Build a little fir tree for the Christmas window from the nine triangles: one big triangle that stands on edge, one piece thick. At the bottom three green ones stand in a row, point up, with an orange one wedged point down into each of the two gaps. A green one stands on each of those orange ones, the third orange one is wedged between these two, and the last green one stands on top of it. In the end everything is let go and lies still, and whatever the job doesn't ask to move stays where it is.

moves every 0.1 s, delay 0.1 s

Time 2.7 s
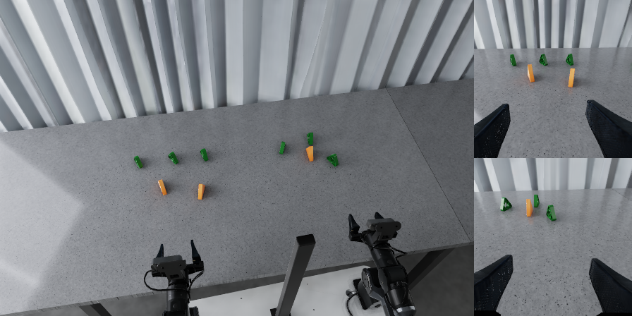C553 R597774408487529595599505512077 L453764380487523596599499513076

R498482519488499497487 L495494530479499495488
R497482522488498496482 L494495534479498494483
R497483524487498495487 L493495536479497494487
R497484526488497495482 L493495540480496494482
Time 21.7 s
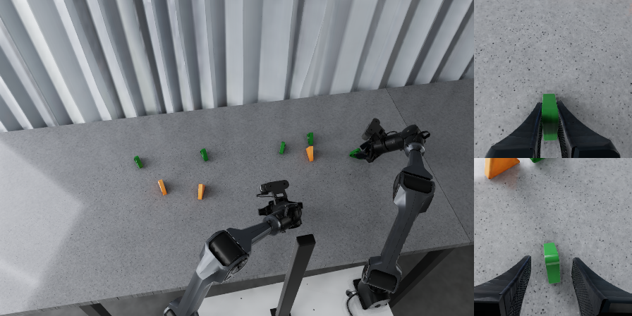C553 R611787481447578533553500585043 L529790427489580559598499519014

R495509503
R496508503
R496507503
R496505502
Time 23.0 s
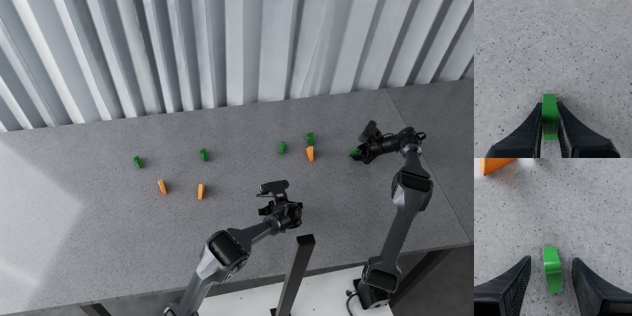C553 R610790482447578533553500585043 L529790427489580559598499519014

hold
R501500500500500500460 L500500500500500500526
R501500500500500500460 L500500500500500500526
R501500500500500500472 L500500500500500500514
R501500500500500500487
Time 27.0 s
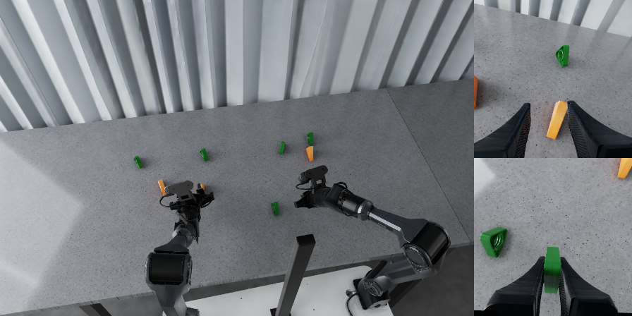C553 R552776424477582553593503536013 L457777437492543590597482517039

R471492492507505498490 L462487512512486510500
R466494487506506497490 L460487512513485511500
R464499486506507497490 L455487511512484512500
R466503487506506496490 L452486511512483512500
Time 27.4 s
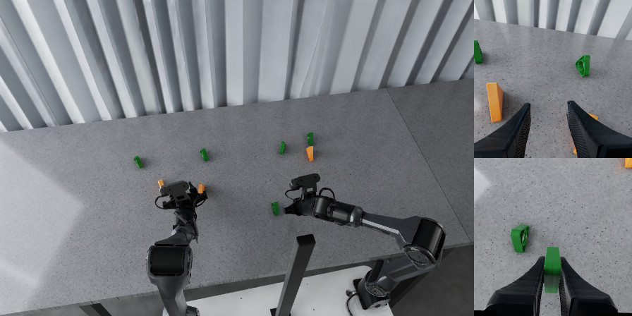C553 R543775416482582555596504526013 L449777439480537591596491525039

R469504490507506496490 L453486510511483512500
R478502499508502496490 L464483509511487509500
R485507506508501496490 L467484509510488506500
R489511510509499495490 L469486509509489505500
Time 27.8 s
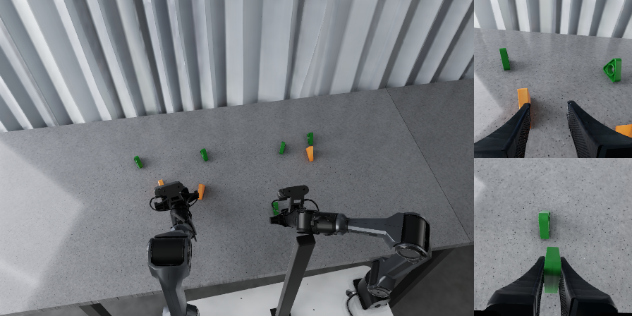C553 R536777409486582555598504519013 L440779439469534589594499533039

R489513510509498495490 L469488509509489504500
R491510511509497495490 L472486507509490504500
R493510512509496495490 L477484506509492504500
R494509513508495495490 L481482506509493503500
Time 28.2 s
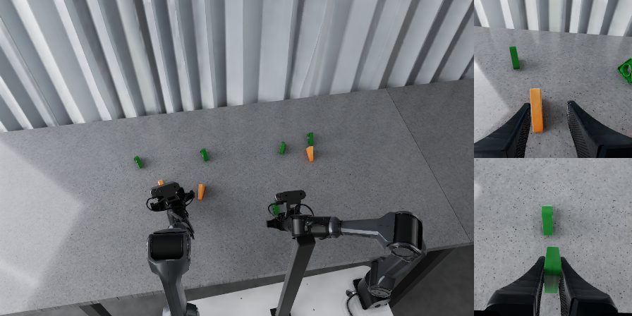C553 R535781408488582556599504515013 L436781440465534587593500537039

R495509514508495495490 L484482506510493503500
R496509514508495495490 L485482506510494503500
R496510514508495495490 L485482506510494503500
R496510514508495495490 L485482506509494503500
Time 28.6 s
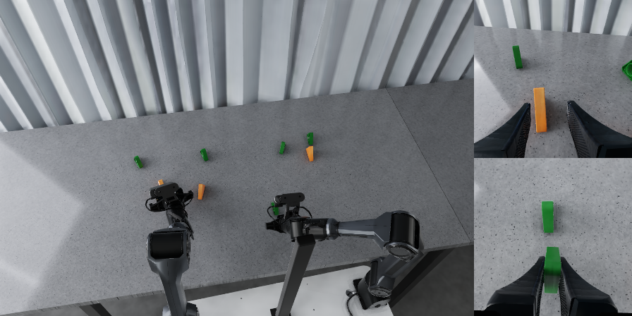C553 R535784408488582556599504515013 L435782440465534587593500537039

R496507514508494495490 L486482506509494503500
R496504514508494495490 L486481506509494503500
R496501514508494495490 L486481506510494503500
R497501514508494495490 L486481506510494503500
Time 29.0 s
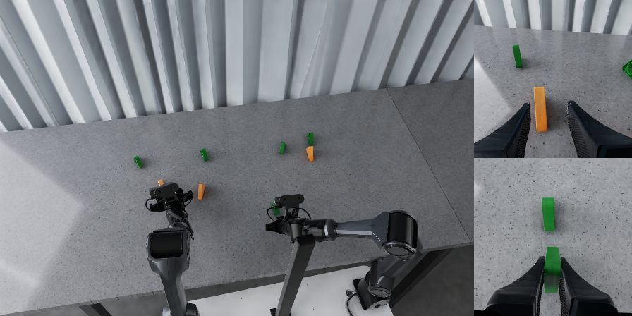C553 R534785408487582556599505515013 L435782441464533587593501538039

R497501514508495495490 L487482504509495503500
R497501514508495495490 L490486502506496502500
R498499512508495495490 L494491501504498501500
R498497510506496497490 L498495501
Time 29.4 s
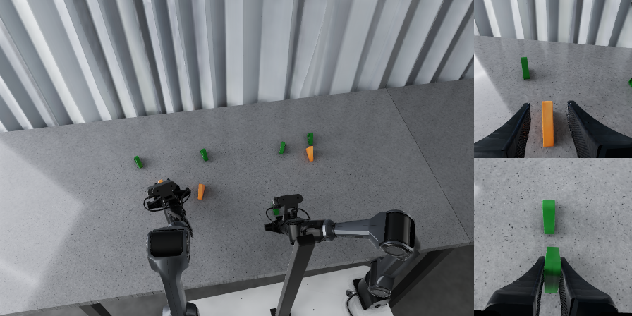C553 R533786409488581558598502518013 L432778441460527588591499542039

R499497507505497498490 L500497501
R499497504503498499490 L501499500
R500498502
hold
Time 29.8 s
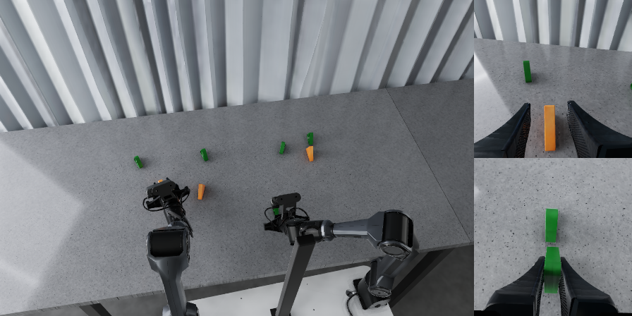C553 R533786411488578561598499520013 L432777442459526588591499542039

hold
hold
R499503499 L499508503
R498506499 L497515507
R498506499 L498513506
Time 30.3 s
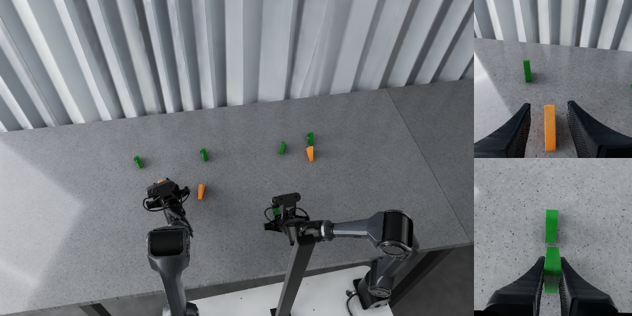C553 R533786411488578561598499520013 L431780442459526588591500542039

R498506499499500500504 L498512507
R498506499 L498510507
R498506498500500500490 L498510508
R499504499 L499507505
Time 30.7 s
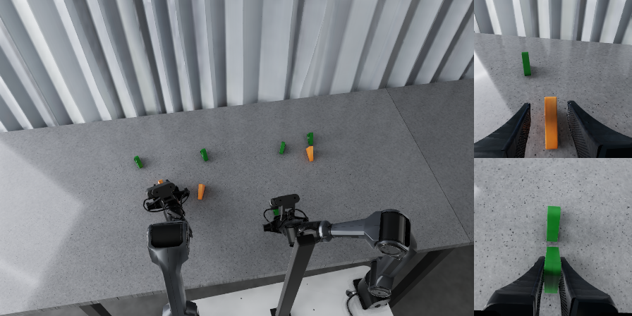C553 R533788411488579561598499521013 L430784444459527587591500542039

R500503499500500500507 L499505505
R500503499 L499504505
R500504499 L498505505
R500503499 L499504505
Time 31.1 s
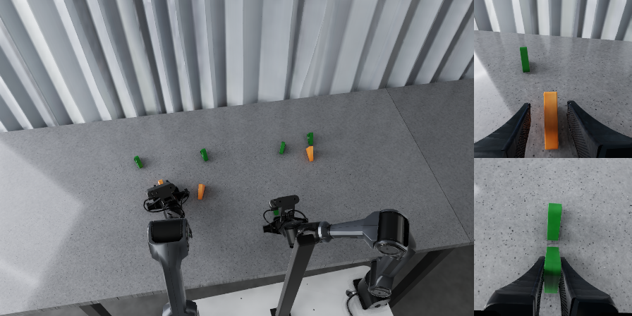C553 R533789411488578561598499521014 L430787445459527587591500542039

R500503499 L499504504
R500503499 L499503504
R500502499 L499501503
L500499502
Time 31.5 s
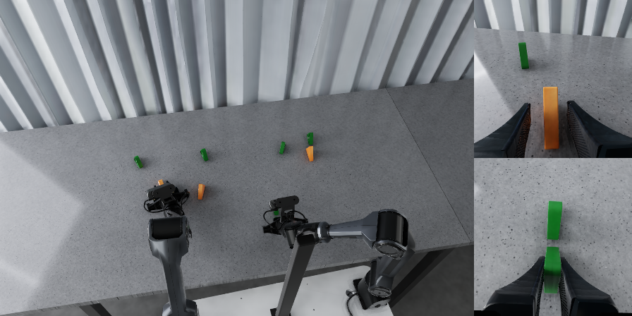C553 R533790411488578561598499521014 L429789446460527587591500542039

L500497502
L500496502
L500497501
L500497501
L500497501
L500498501
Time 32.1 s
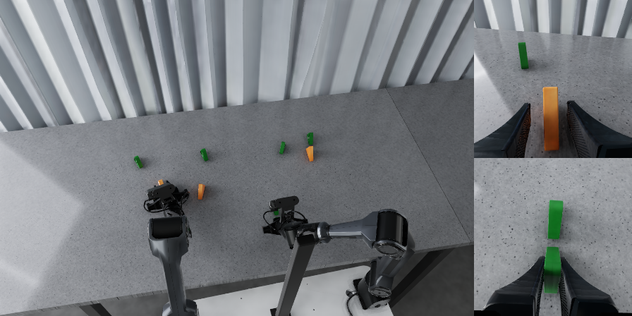C553 R532790411488578561598499521014 L429789446460526588591500542039

L500498500
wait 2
R500500500499500500526 L500499500501500500460
R500500500499500500526 L500499500501500500460
R501500500500500500515 L500499500501500500476
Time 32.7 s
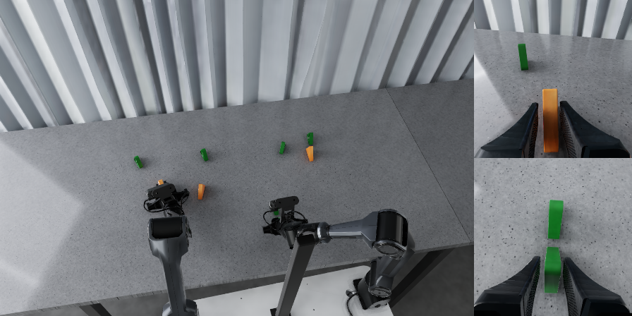C553 R532790410488579561598499521038 L429788447460525588591499542013

L500501499500500500487
L500501499500500500487
L500501499500500500487
hold
R500491501 L500491499501500500490
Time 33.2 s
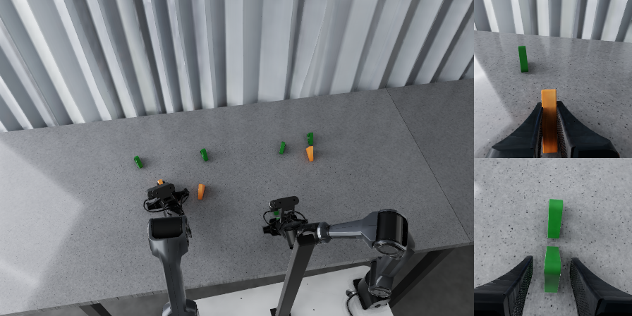C553 R532790410488579561598499521039 L429788447460525588591499542013

R500482501 L500481500502500500490
R502471505 L502462499505501496490
R503462509 L504450498506503491490
R508464520500502501500 L515455496503506487490
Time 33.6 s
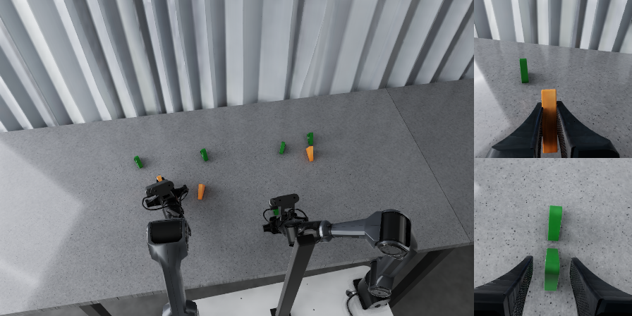C553 R533784411488579560598499521039 L430778447461521590591493541013

R512468529 L526467494500509485490
R515475536499502501500 L535482492495511485490
R515480539 L541491491492512485490
R511484534500500501500 L539499491491511488490
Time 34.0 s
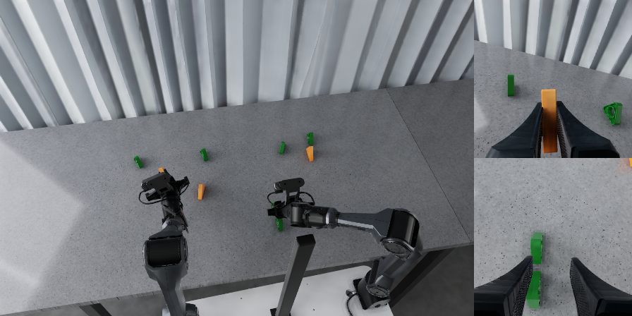C553 R538777422492580559598497517039 L437767445473526593592478533013

R510486534500500502500 L539504490489511489490
R508487537 L541506489488511489490
R506490536500500503500 L539506489488510490490
R505491538 L540505489488510490490
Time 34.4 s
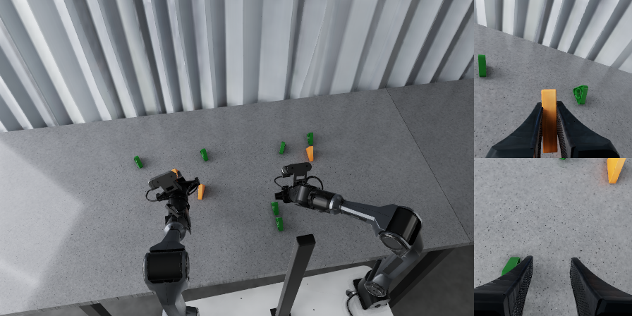C553 R545775433495581558599496514039 L449767441487537592592469525013

R505491540501499503500 L542504489487510491490
R504490538501499504500 L540503491488509492490
R504489539501499504500 L541503490486509493490
R505488541502499504500 L543504489485509493490
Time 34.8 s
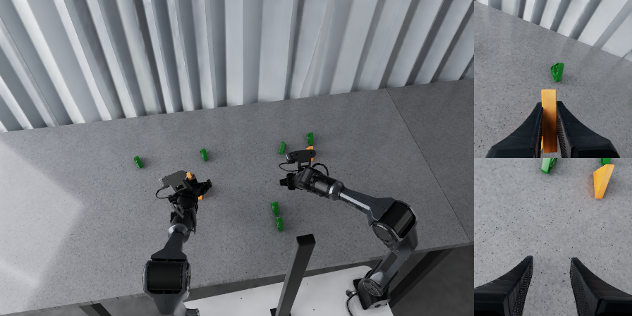C553 R549774445497583555599495512039 L462767438500548588591464520013

R504487539502499505500 L541504488485509493490
R504486540503499505500 L542505487484509495490
R504485542503499505500 L544505486482508496490
R505485541503499505500 L543505486482507497490
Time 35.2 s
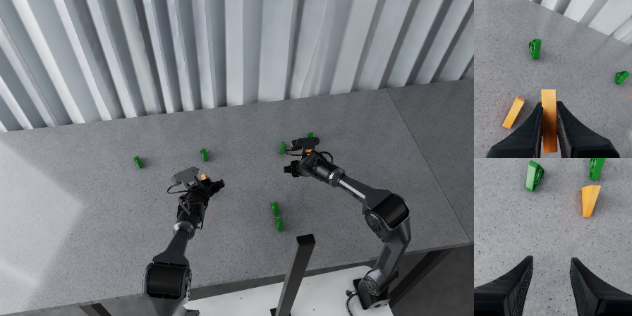C553 R554774457498584554599495511039 L475766436512560579590460516013

R506484540503500505500 L541506485482506499490
R507484540503500505500 L542508485481506500490
R506483540504500505500 L542511484480506501490
R506481540504500505500 L542513483480505503490
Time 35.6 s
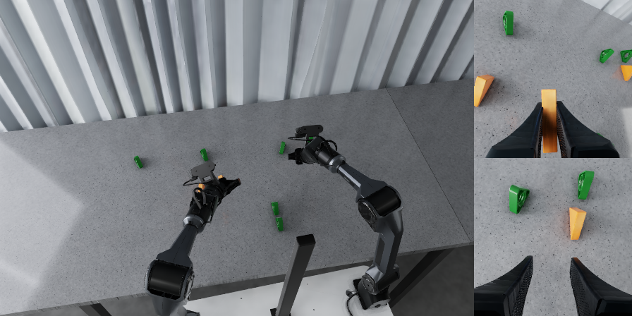C553 R558774469499586552599495509039 L489764433519570568591461515013

R506480540504500505500 L542514482479505505490
R507479540505500505500 L542513481479504506490
R502479529505500505500 L527513484484502506490
R502478528506500505500 L526512483485501507490
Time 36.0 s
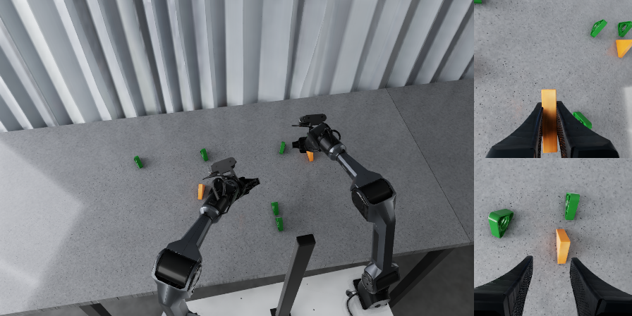C553 R563775480501587549600495507039 L505765429520581555593467516013

R502476531506500505500 L530512482484501509490
R504474536507500506500 L536511480483501511490
R502475528507499506500 L525511482485500509490
R502475526507499505500 L523513481486499510490
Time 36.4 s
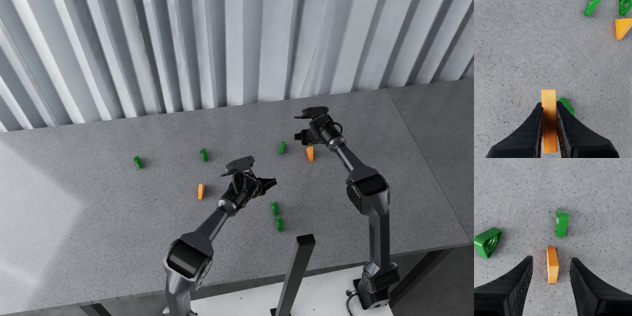C553 R566775488501588548600495506039 L516765427516587546595473517013

R501474527507499505500 L524513481487499511490
R501473528508499506500 L525514480488499512490
R501473523508499506500 L518512480489499511490
R499474518508499506500 L510515482490499511490
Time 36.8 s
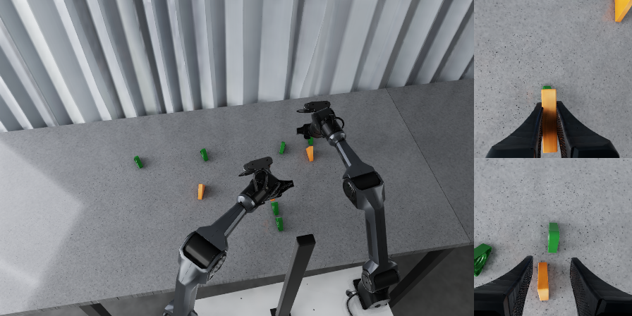C553 R568776495502588547600495505039 L527767424511591540596480518013

R496475515508498505500 L504517484491499510490
R495475514509498505500 L501518486492499510490
R495474512509498506500 L498517486492499509490
R495473512509499506500 L496514486493499509490
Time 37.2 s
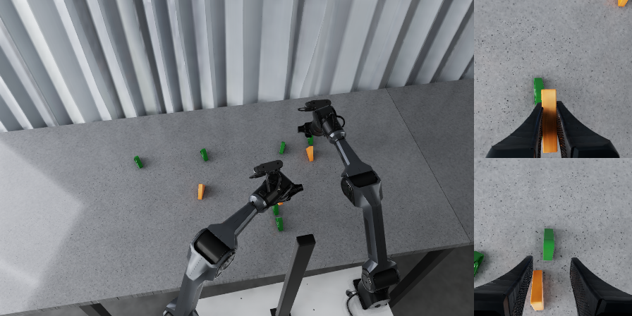C553 R569778497502589546600495506039 L532771423508593536597484518013

R494470511510499506500 L493510487494499508490
R493469509510499506500 L490509488494499508490
R493470508510498506500 L489510488494499507490
R493471509510499506500 L488512488494499507490
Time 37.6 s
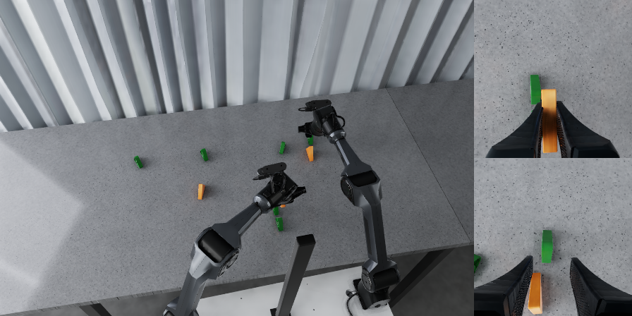C553 R570779497502589546600495506039 L533773423507593535597486518013

R493471509510499506500 L489513488494499508490
R493469509510499506500 L489513488494499507490
R493469509510499506500 L489511488494499507490
R493469509510499506500 L488508489495499507490
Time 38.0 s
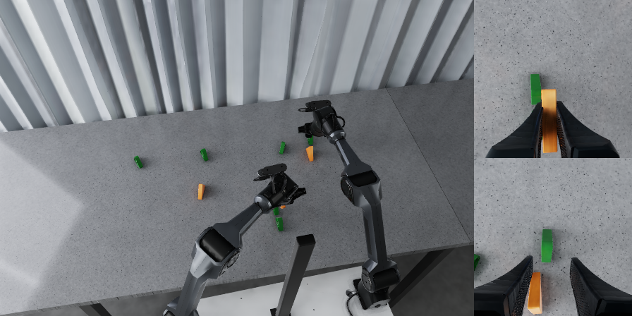C553 R570779497502589545600495506039 L533775423506594534597487518013

R493469509510499506500 L488507489495499507490
R494471508509499505500 L488507488495499507490
R496476506508499504500 L488507488495499507490
R497484504505499502500 L488507489495499506490
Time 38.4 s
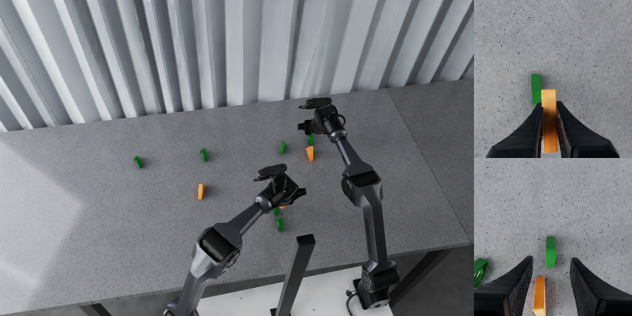C553 R568774499498586551600499506039 L533775422505594534598488518013

R499493502 L490505491496499505490
L493503494497499503490
R500502500 L496501497
R500502500 L498500498
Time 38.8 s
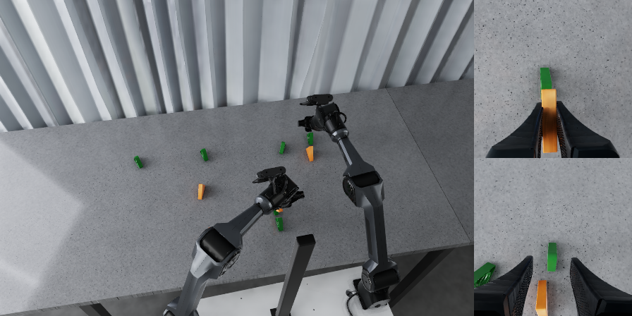C553 R568772500497585553600499507039 L531777420501595530598493519013

hold
R500502500
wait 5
R500516503 L501505500499500501490
R501528505 L502510500
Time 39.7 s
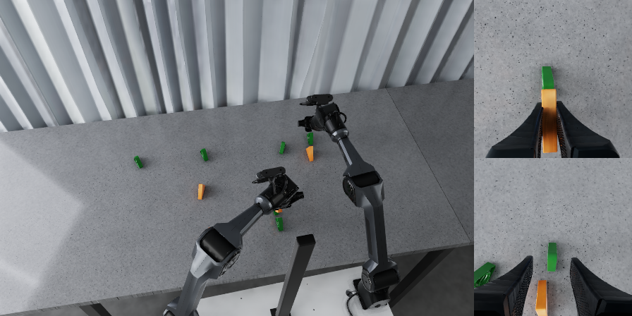C553 R568772500497585553600499507039 L530777420500595530598493519013

R501528505 L502511500499500502490
R501527505 L502513500498500502504
R501523505 L503513501
R501522505 L502512501499500502500
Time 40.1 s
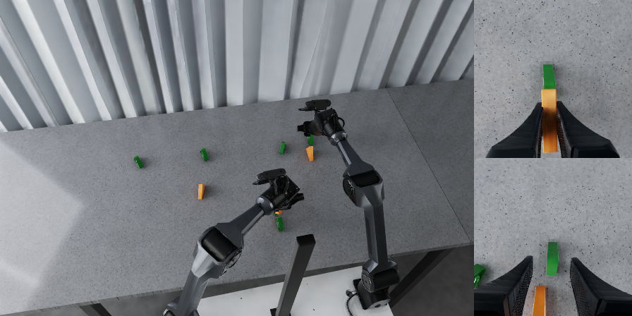C553 R568781501496585553600500508039 L530780419499596528598495520013

R501520505 L502510501499500501490
R502516504 L502509501
R502514503 L502508501499501501507
R502512503 L502509502
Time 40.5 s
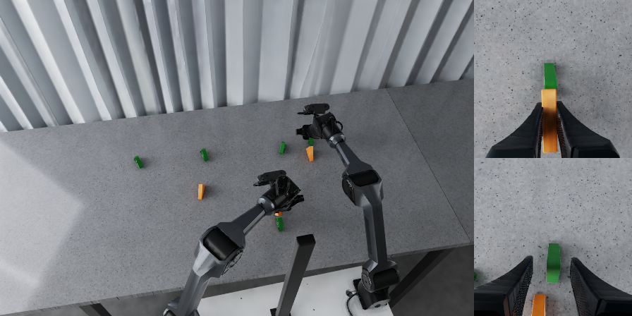C553 R568786502496585553600500508039 L530782419498596527598497520013

R502512502 L502509502499501501500
R502511502 L502508502
R502510502 L502508502
R502510502 L502507502500501501500
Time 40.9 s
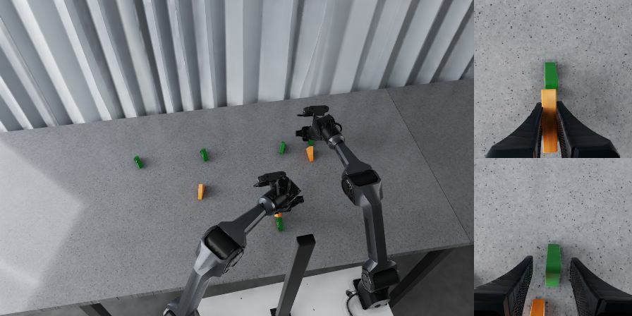C553 R568789503496585553600500508039 L530783419497597526598498520013

R502507501 L503506502
R502505500 L503505502
R502503500 L503503502
R502503500 L502502502
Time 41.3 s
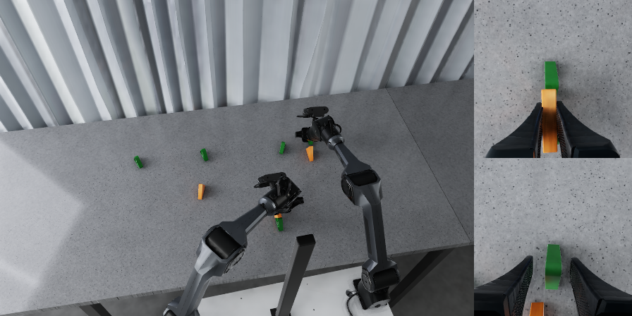C553 R568790503496585553600500508040 L530785419496597525598499520013

R502503500 L502501502
R502502500 L502501502
R501501500 L502501502
L502500502
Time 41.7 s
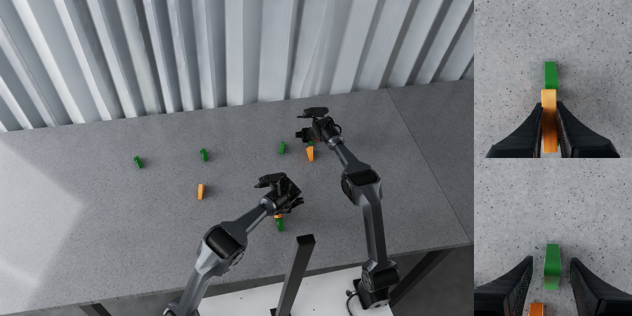C553 R568790503497585553600499507040 L531785419496597525598499520013

L501499501
L501498501
L501498501
hold
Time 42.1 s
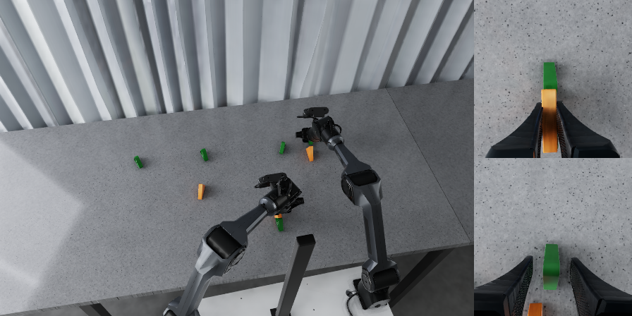C553 R568791503497585553600499507040 L531785420496597526598499520013

hold
hold
hold
R500500500500500500460 L500500500500500500527
R500500500500500500460 L500500500500500500527
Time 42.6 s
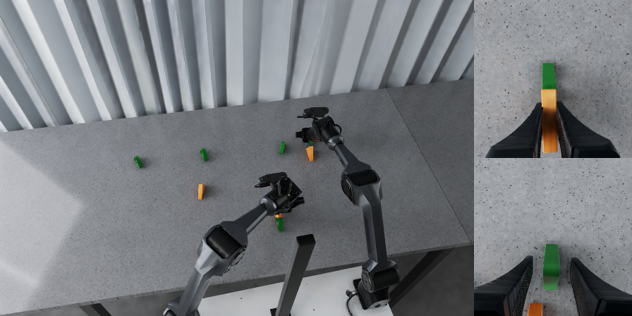C553 R568791503497585553600499507024 L531785420496596526598499520025

R500500500500500500476 L500500500500500500515
R500500500500500500487
R500500500500500500487
R500500500500500500487
hold
R500489500 L500492500
R500478500 L500483500
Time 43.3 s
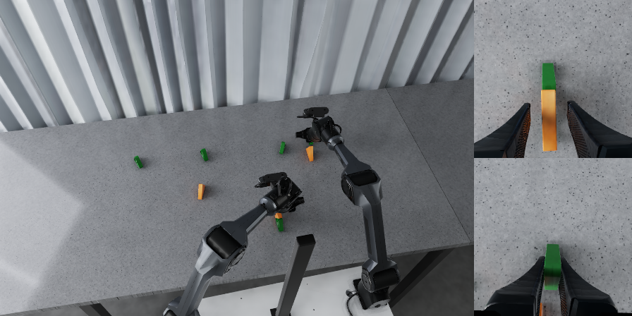C553 R568789503497585553600499507013 L531784420497596527598498520039

R499460498 L495475500503501497500
R499447496 L490471500505502496500
R494454483 L483472502509504494500
R489466470498497500490 L476478505511506493500
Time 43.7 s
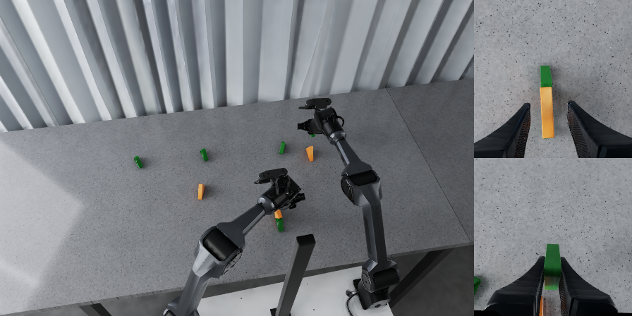C553 R569775502498584554600499505013 L529775420502594533598492515039

R486480461498497501490 L474488508512507494500
R482486457499497501490 L475493510512507495500
R481489458 L477495510512507495500
R482492459501498501490 L479497510511507495500
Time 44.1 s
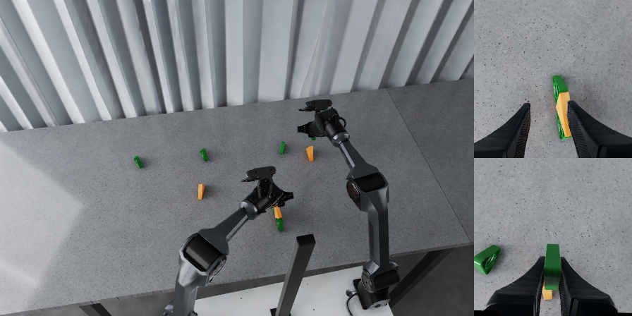C553 R565771489497586552600499508013 L521773421509590542599487508039

R483495459 L479498510512506496500
R484498459501498500490 L480499510512506496500
R488499470 L486499509510505496500
R488500470500498500490 L486499509510505496500
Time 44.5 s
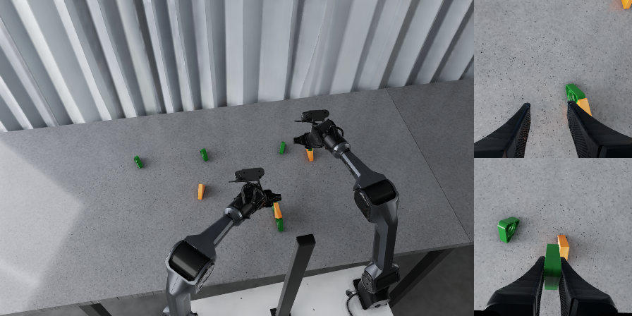C553 R560769476495585552600500510013 L514773423514585551599484500039

R487502466 L485499510511505496500
R486504461 L482500510512505496500
R488504470499498499490 L487499509510504497500
R488504469 L487499510511503497500
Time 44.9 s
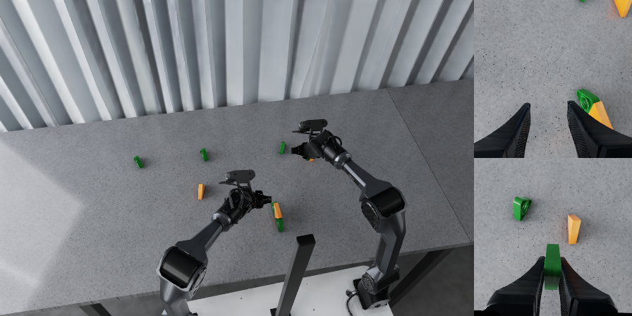C553 R557768464494585553599501511013 L508773425518580558598483493039

R487506466 L486498511512503497500
R487507461499499498490 L483499512514504496500
R489507470 L487498510511503496500
R489507470499498498490 L487498510512503497500
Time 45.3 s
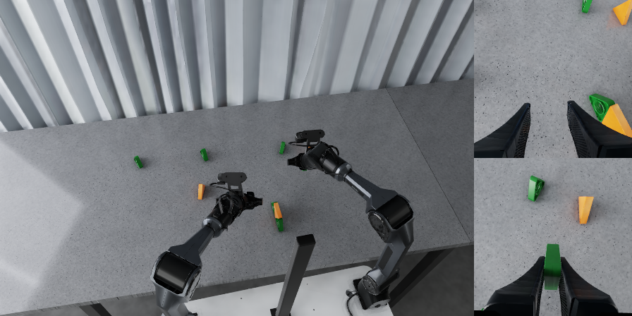C553 R553767452493584553599501512014 L501774426520573565598484488039

R489509466498498498490 L486497511513502496500
R488510461498498497490 L483497512514503496500
R491510470498499497490 L488496510512502496500
R492510469498499496490 L487496510512502497500
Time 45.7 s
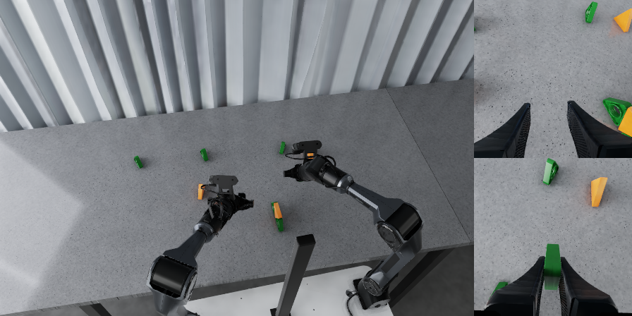C553 R548766441489584554599503515014 L495774428522566572598485484039

R493511465497500495490 L485496511513502497500
R492512460497500495490 L482496512515502497500
R495512469497500495490 L487495510513501497500
R496513469497500494490 L487494511513501497500
